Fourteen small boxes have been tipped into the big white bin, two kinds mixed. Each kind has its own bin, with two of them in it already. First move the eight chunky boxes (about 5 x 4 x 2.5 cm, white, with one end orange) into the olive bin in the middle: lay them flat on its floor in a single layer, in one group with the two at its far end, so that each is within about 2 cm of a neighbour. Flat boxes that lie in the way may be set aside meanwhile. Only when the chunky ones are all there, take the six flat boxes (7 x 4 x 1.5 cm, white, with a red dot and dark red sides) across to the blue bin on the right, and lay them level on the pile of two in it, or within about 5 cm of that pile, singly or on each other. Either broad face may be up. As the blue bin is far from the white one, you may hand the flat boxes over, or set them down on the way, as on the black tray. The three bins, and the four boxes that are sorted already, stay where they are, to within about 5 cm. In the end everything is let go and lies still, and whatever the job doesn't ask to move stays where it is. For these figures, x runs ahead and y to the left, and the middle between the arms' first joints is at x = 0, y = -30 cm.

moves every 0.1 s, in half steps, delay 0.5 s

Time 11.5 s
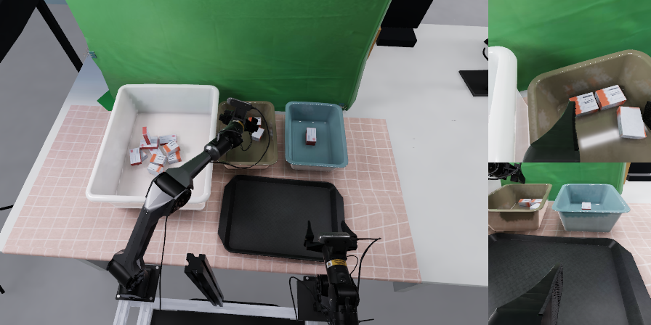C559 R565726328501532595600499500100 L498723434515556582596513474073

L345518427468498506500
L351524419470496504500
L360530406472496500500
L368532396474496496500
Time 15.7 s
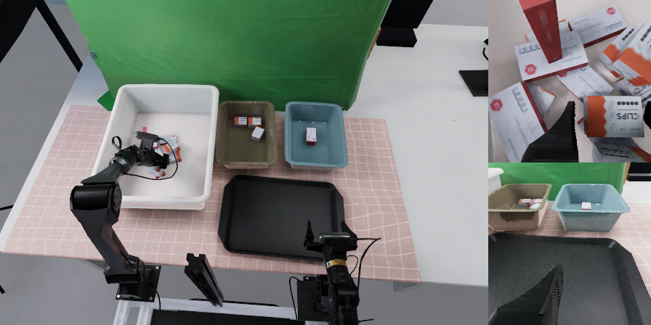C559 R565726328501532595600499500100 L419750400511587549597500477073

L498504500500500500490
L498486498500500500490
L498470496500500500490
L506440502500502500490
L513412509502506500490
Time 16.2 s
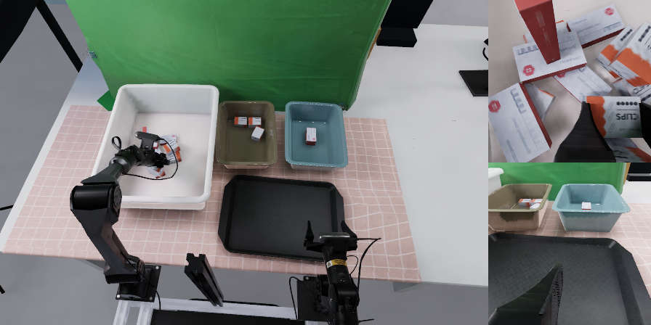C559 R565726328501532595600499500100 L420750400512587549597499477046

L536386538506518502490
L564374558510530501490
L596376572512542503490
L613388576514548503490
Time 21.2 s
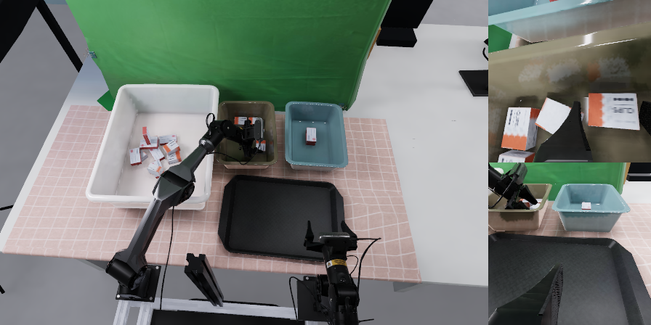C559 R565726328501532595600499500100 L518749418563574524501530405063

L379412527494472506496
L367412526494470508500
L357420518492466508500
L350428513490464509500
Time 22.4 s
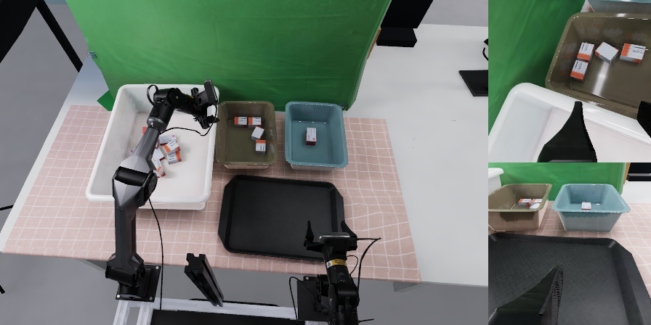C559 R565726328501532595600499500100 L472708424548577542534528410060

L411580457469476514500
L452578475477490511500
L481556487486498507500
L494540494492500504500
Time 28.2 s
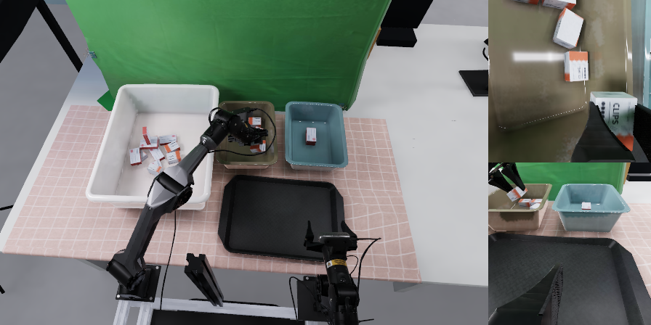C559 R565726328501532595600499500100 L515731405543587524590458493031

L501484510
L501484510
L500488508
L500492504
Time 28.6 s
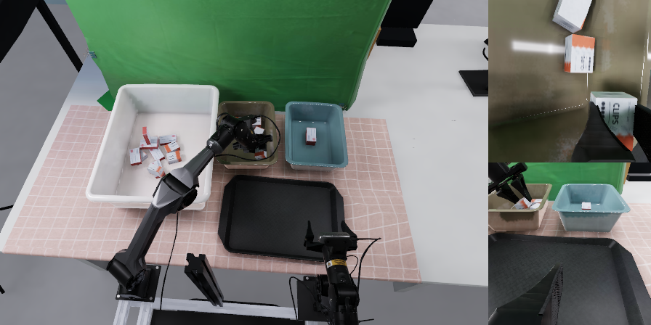C559 R565726328501532595600499500100 L517737403542589521591458498032

L500496502
hold
hold
L500514502506500508490
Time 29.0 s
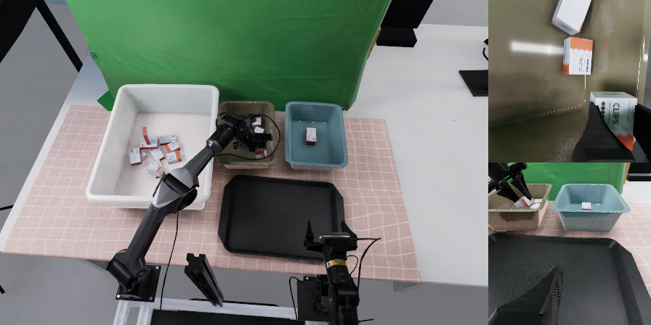C559 R565726328501532595600499500100 L517736404542588522590457499032

L500530506511500515490
L499556510507496520490
L502578506501494520490
L506582504499496512490
L504572504498498508490
L504552504
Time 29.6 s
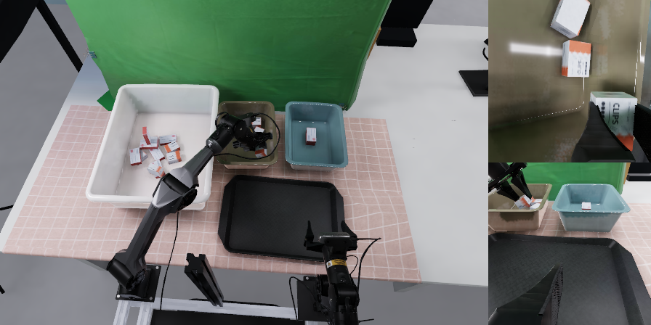C559 R565726328501532595600499500100 L517736405542588524590457499032

L504542502
L502532498500502504518
L500524496500502504518
L500518496498502504512
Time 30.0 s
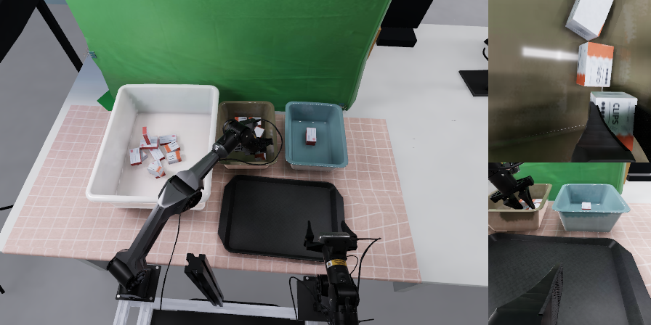C559 R565726328501532595600499500100 L518747407535590526593464502032

L498514494
L498498492
L493482488498502506500
L487456489504504506500
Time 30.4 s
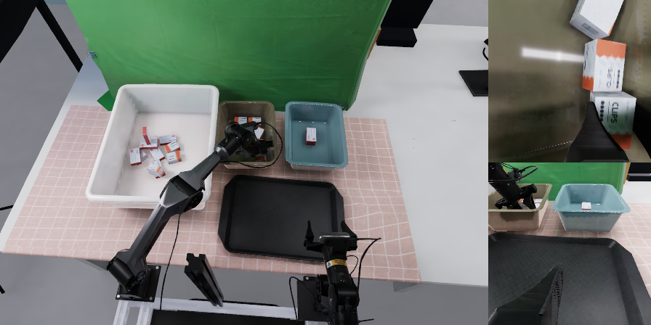C559 R565726328501532595600499500100 L518751408535590527593463502042

L483432491508504506500
L464404502514500503510
L445392513518494505510
L421384521520490505512
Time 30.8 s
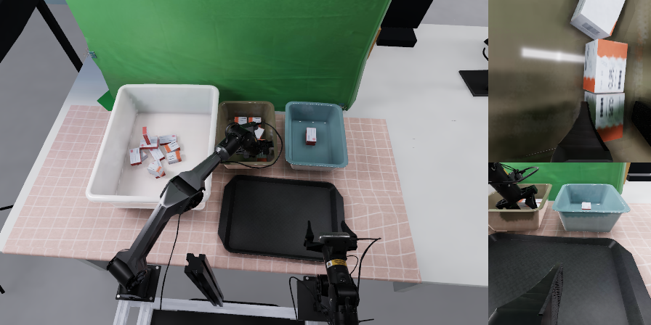C559 R565726328501532595600499500100 L518751407535590526593464502048

L407380527522484505508
L387386527522480507500
L375394521521478509500
L358424510515476515500
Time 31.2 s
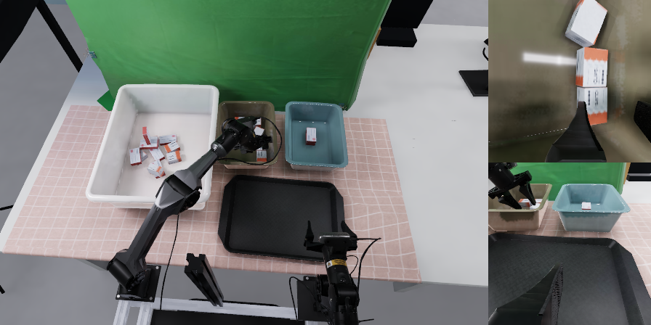C559 R565726328501532595600499500100 L515739407534589531593464500055

L346450505511474519500
L339490493504476526500
L337518486500476528500
L340542473494478530500
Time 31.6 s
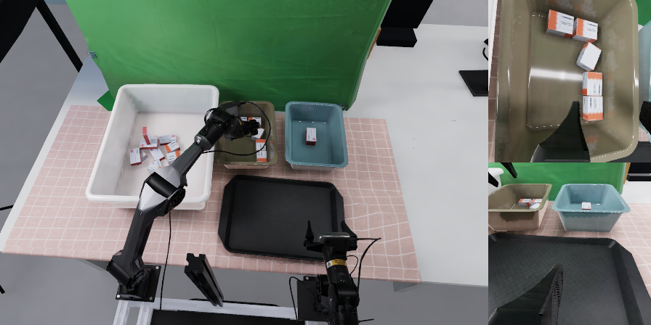C559 R565726328501532595600499500100 L501720411529585544594466503065

L344552465492480531500
L353562457494482528500
L359568452496484526500
L381576451499488520500
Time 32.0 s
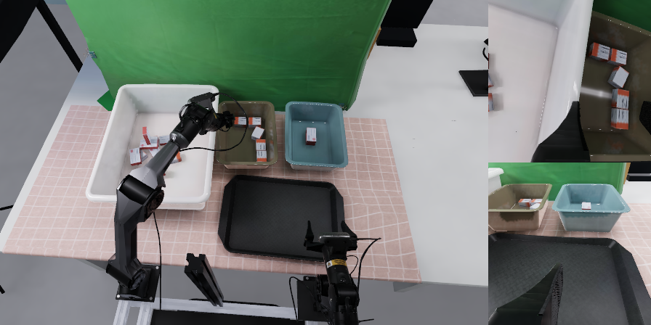C559 R565726328501532595600499500100 L473712411511585551596477516065

L401580452503492516500
L438570476505496510500
L466560498504498506500
L484532507
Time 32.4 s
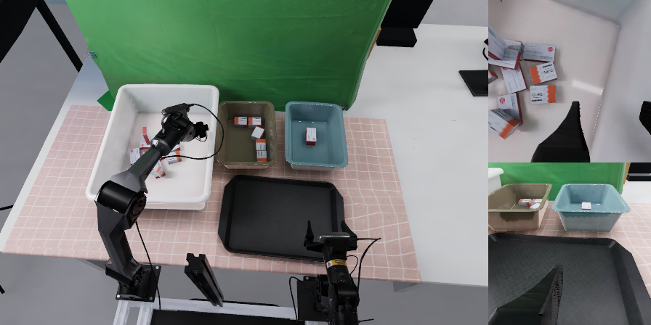C559 R565726328501532595600499500100 L451721405494588547596492526065

L492520504
L494516498
L494514496
L494514494
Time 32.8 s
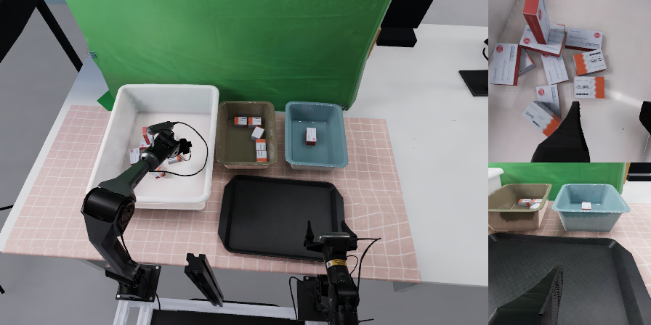C559 R565726328501532595600499500100 L436733398485587547595499531065

L494514494
L494512496
L496508498
L498504498
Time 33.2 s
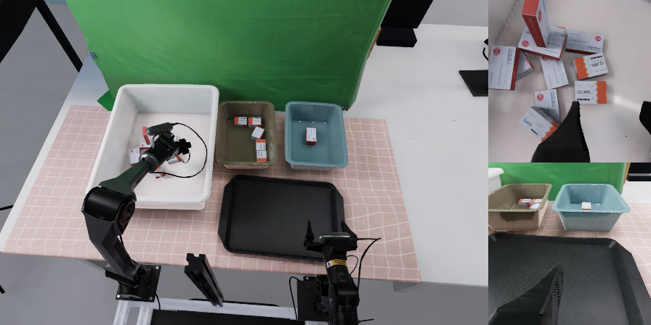C559 R565726328501532595600499500100 L436735399486586549595498531065

hold
hold
hold
hold
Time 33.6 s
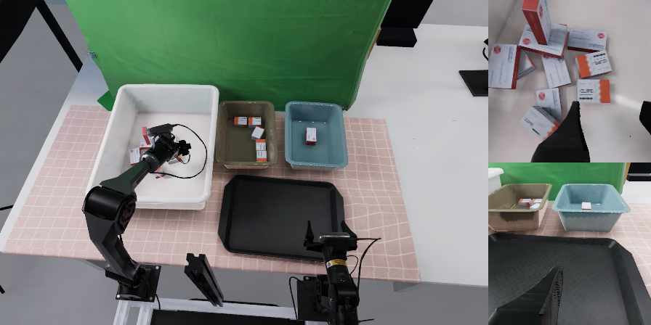C559 R565726328501532595600499500100 L435736399484586548595500531065

L497516512
L493530522
L490554531
L490566533
L494562528
L495558522
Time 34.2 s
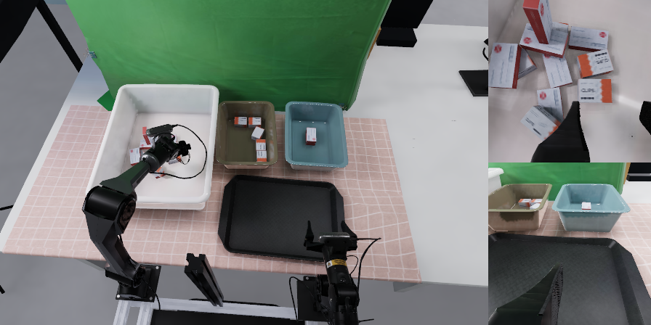C559 R565726328501532595600499500100 L435737399484586548595500531065

L497542514
L499532510
L500518506500500500469
L500510502500500500469
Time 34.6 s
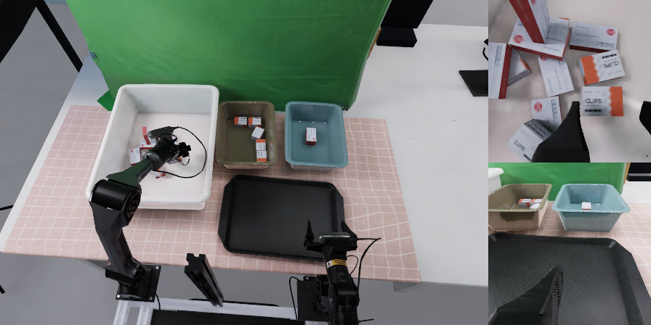C559 R565726328501532595600499500100 L433747403484587547595500531065

L498504500500500500483
L500504500500500500489
L500488498500500500489
L500472496500500500489
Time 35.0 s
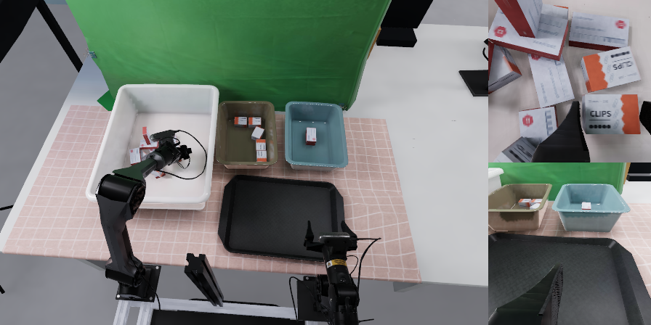C559 R565726328501532595600499500100 L433754405484587548595500531052

L504442502
L508414508502502500490
L530386532506508504490
L547372553508516506490
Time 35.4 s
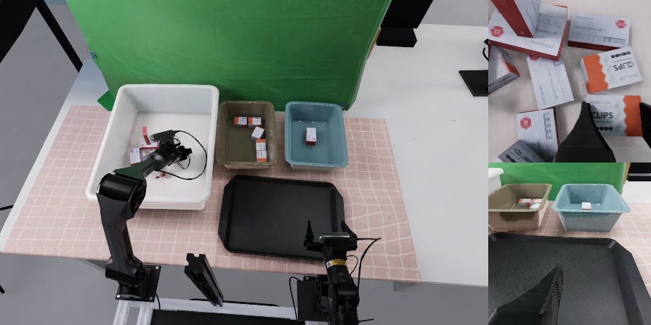C559 R565726328501532595600499500100 L433754405484586548595500531046

L574360564510524507490
L588360561508530508490
L607376552509534510490
L619388545509540510490
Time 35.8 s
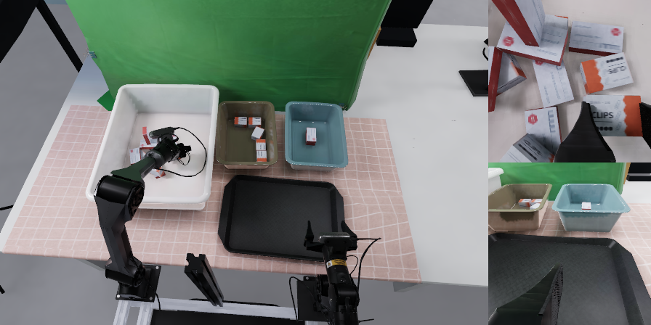C559 R565726328501532595600499500100 L433747406484587547595501531046

L637408540515544509490
L649424539519548511490
L662454535521548511490
L668476528523548511490
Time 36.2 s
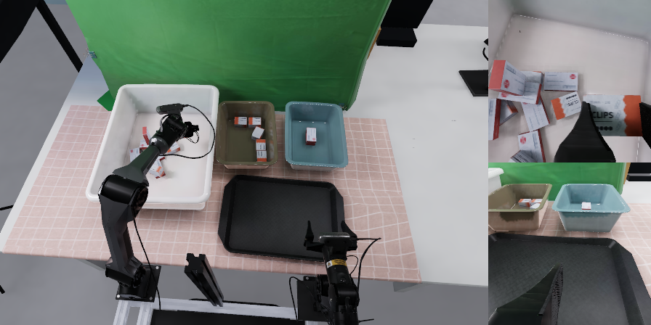C559 R565726328501532595600499500100 L444725418487582555598503519046

L653526517517544513490
L637564510511538515490
L607588506505530514490
L582598501503524512490
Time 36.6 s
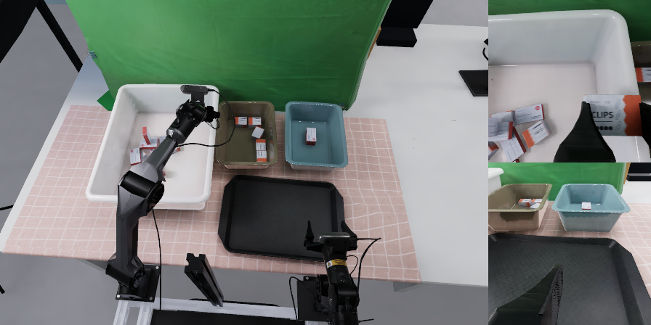C559 R565726328501532595600499500100 L469711427499576566599509492046

L552574507502516506490
L533554514504510502490
L519524511504504500490
L512496507506502498490
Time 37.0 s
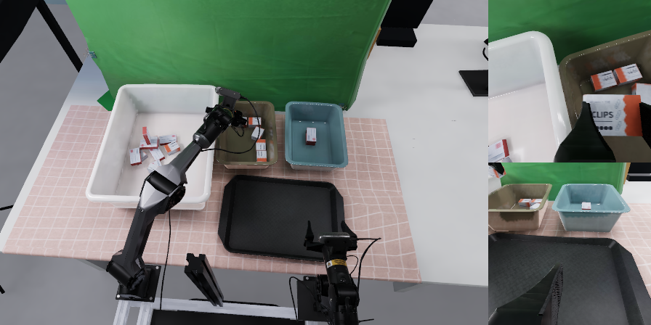C559 R565726328501532595600499500100 L490720429507573568595517473046

L510478505506502496490
L512472503506502496490
L510472503506502496490
L510474503506502496490
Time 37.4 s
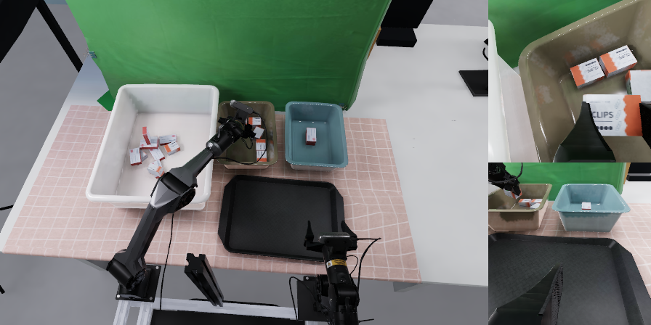C559 R565726328501532595600499500100 L497737430508575566591521465046

L508480502
L508482500
L506484500
L504488500
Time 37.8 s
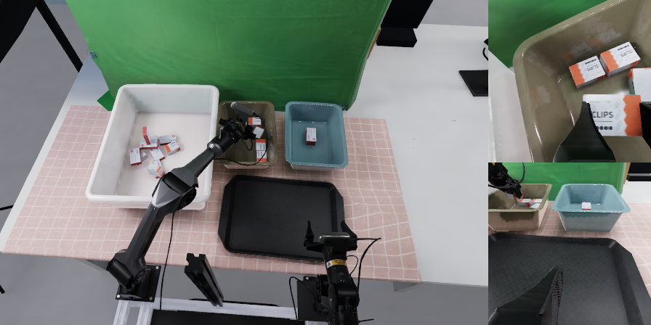C559 R565726328501532595600499500100 L497738430508574566591521465046

L502490500
L500496500
hold
hold
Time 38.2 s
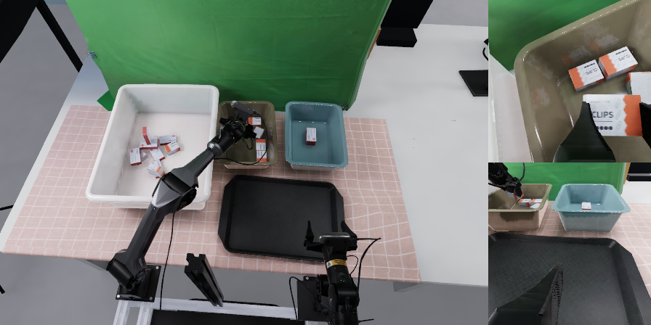C559 R565726328501532595600499500100 L498737431509573567591521465046

hold
hold
L504518504500498500490
L509536510502498500490
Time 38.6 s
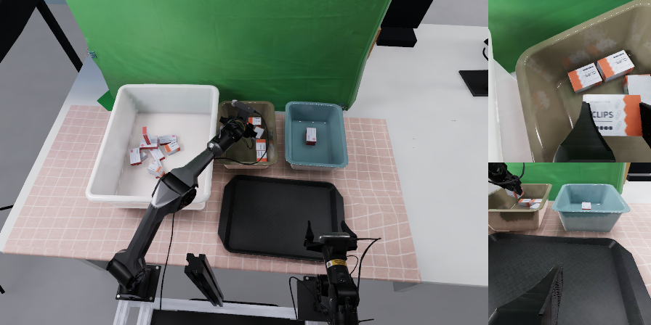C559 R565726328501532595600499500100 L499735431510573568591521464046

L511558517
L511578523
L509578523
L505570522500498502490
L501552518
L497540516
L497526510
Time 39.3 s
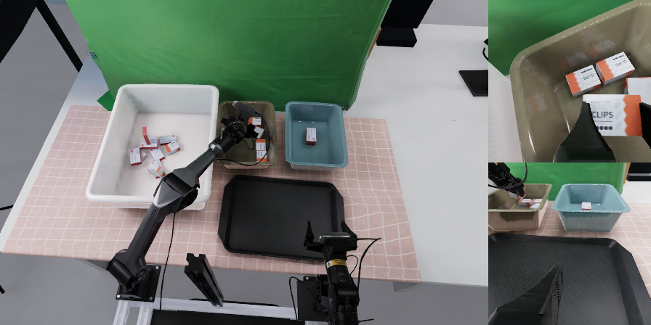C559 R565726328501532595600499500100 L500740433510571569591521465046

L494516508
L492512506
L490512505
L490516505498496500518
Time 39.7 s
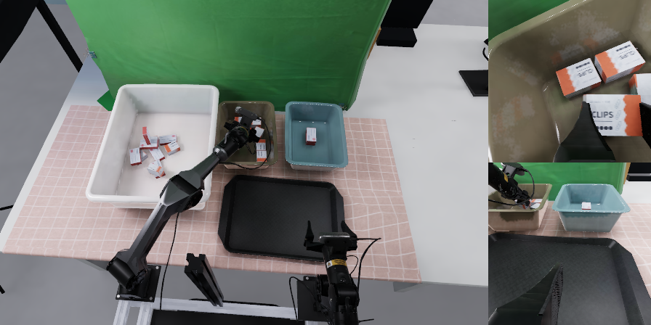C559 R565726328501532595600499500100 L502749435510571569591522465046

L490516505498496500518
L494516502498498500512
L494514500
L496500494
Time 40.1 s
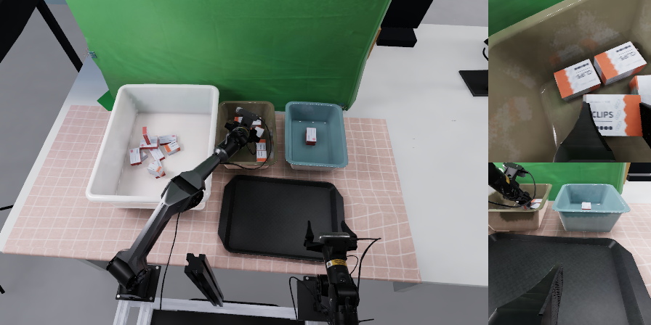C559 R565726328501532595600499500100 L502749436510571570591521465046

L493486488
L491454481
L491420479504498498500
L491380484510498493500
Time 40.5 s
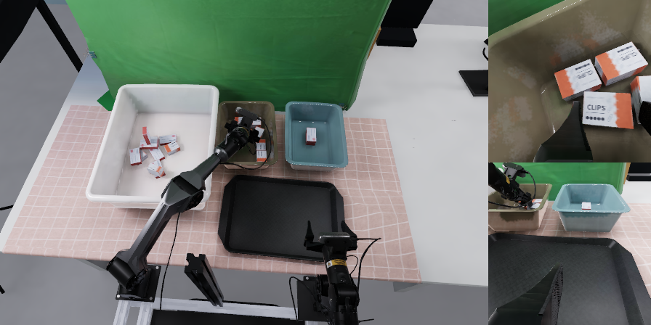C559 R565726328501532595600499500100 L502749436510571570591521465063

L491360490514498491500
L461356492511488487500
L429362492505480486500
L387388489493468484500
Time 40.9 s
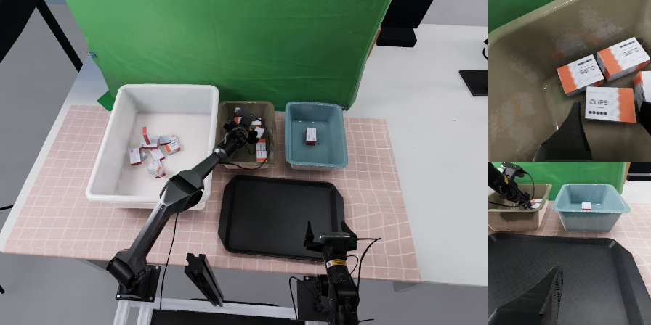C559 R565726328501532595600499500100 L501748435510572569591521465063

L353418489483458485500
L336450476473452484500
L334470464467450482500
L339484445465450480500
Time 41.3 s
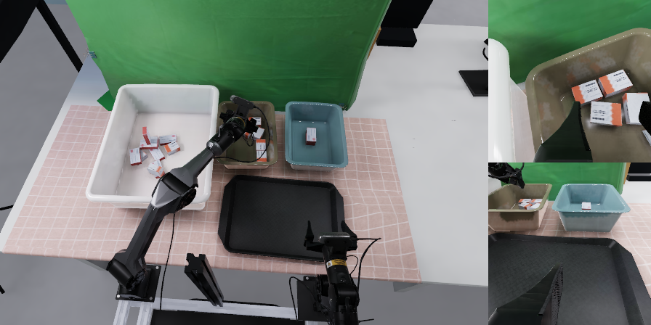C559 R565726328501532595600499500100 L498726434512566575594518470063

L344494433463450478500
L353518420461450478500
L361536412459450480500
L382554409459454482500
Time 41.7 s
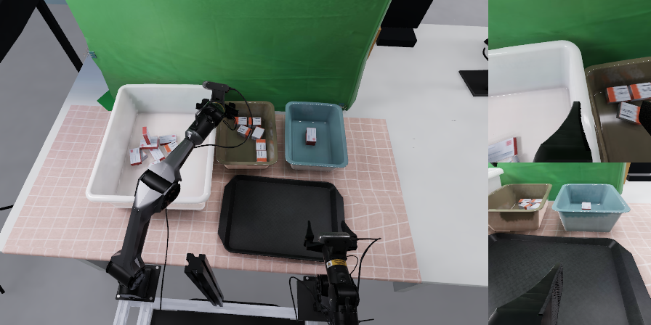C559 R565726328501532595600499500100 L476712433501570571599508491063

L401564410461456484500
L438562438471468488500
L468558466479480491500
L491536482490490495500
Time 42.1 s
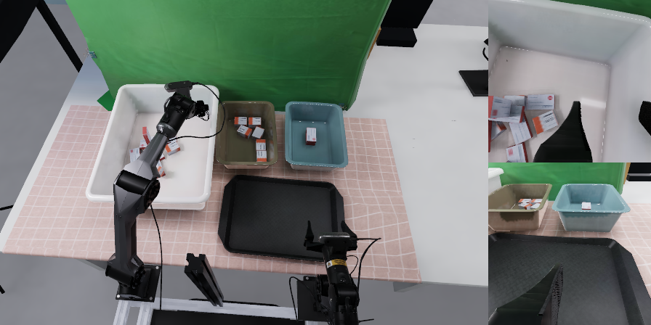C559 R565726328501532595600499500100 L449711424490583555598499519063

L499520490494496496500
L504514492
L506510494
L504510494
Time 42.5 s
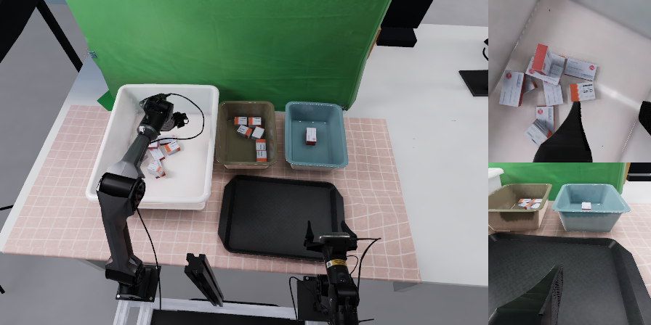C559 R565726328501532595600499500100 L433721413485592536591498542063

L504510494
L504508494
L504506496
hold
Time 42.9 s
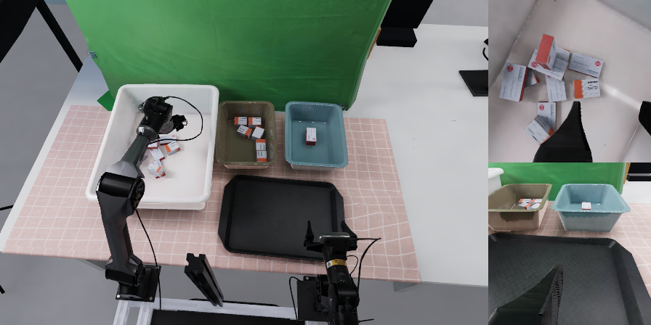C559 R565726328501532595600499500100 L432723412485593534589498545063

hold
hold
L498522504496498500500
L498542506494494498500
L497576510488490497500
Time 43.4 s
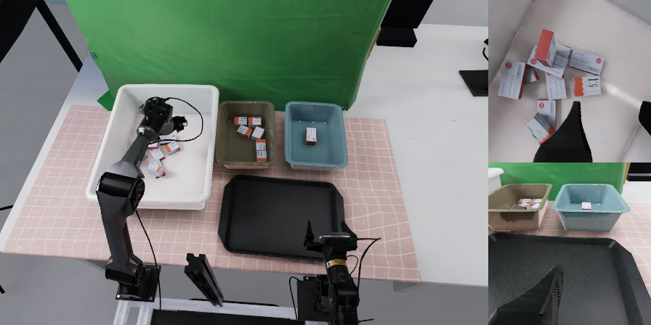C559 R565726328501532595600499500100 L432724411486593533589498545063

L495600512486486495500
L491606511488486497500
L490600509490488497500
L492580508496492498500
L495564510
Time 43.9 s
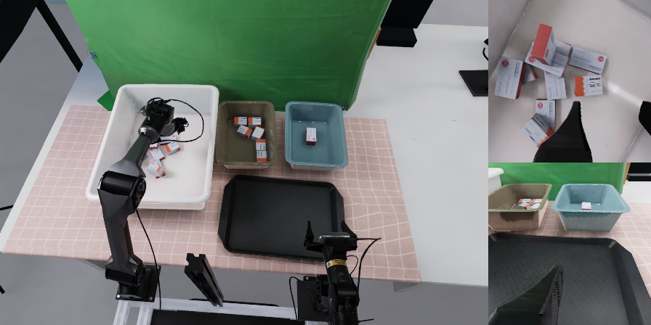C559 R565726328501532595600499500100 L432728412486594530589499546063

L496546508
L496534508
L496518504502500500471
L494508504502500500471
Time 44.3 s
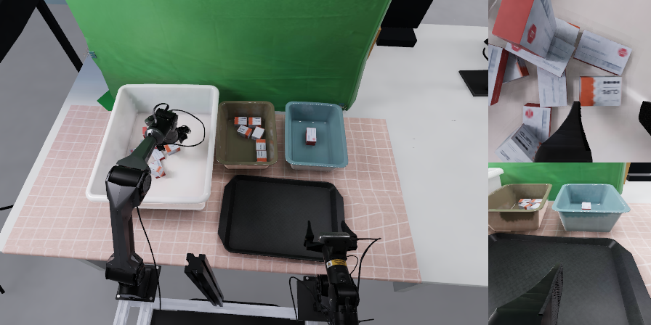C559 R565726328501532595600499500100 L431746413486597522586501552063

L496502502500500502484
L496502502500500502489
L496486502500500502489
L496470500500500502489
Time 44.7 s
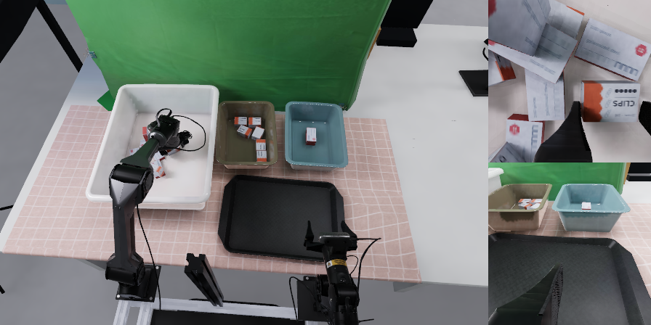C559 R565726328501532595600499500100 L431754413487597521585500553057

L500440502502500502490
L506412504506502500490
L529378514518510497490
L549358523528516496490
L584352529534526494490
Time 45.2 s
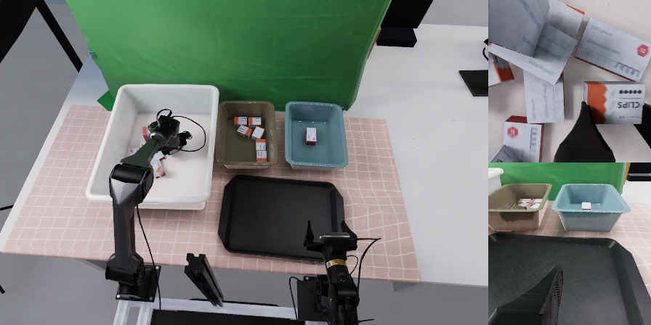C559 R565726328501532595600499500100 L431754414487597521585500553046

L608352530538534494490
L628364525536540492490
L640376522534542492490
L651392515532544492490
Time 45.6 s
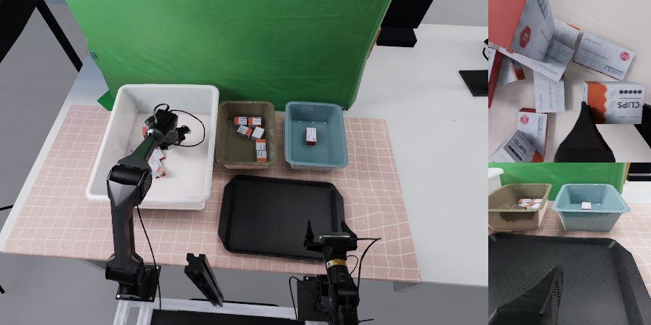C559 R565726328501532595600499500100 L432744415487596525585498552046

L657408509528546494490
L662456496518546497490
L664494488510548501490
L651544479500544506490
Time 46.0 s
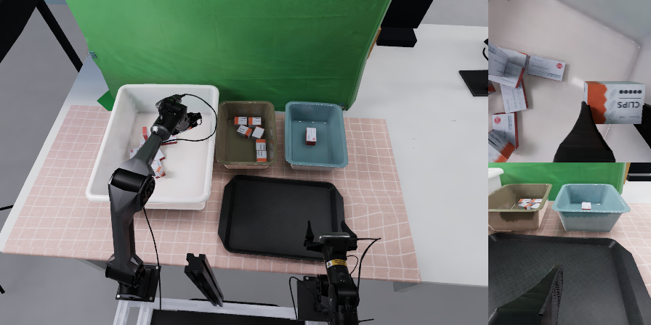C559 R565726328501532595600499500100 L452722421498589546594485532046

L637578474492540508490
L613592471489532511490
L596592470486528509490
L561568482490516507490
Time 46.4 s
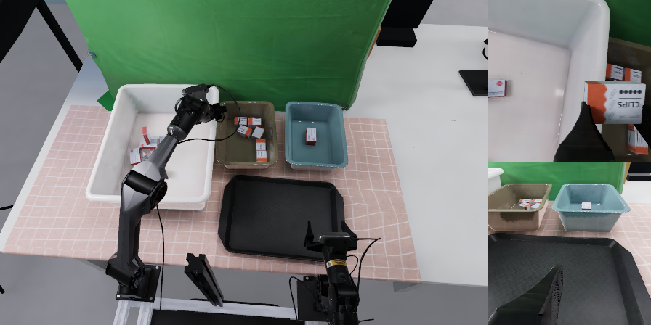C559 R565726328501532595600499500100 L475712422512583555598480508046

L534548496494508502490
L512516501
L506494502
L504482502
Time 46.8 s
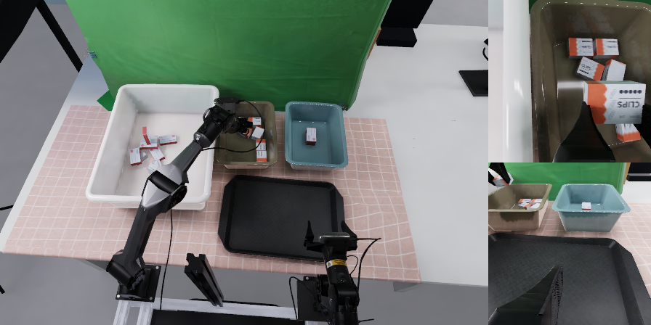C559 R565726328501532595600499500100 L498730418519587546598485487046

L504480502
L504480502
L504480502
L504480502
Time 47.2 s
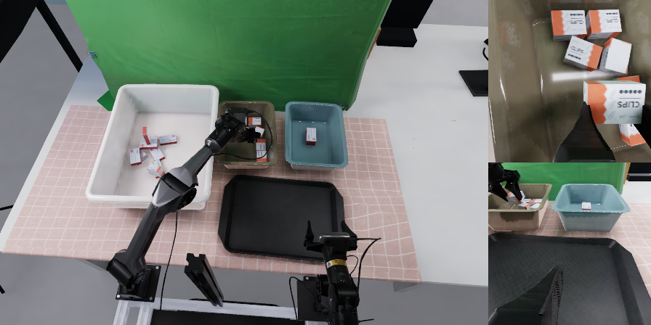C559 R565726328501532595600499500100 L502738417518589541598487485046

L504482502
L502486502
L500490500
L500494500
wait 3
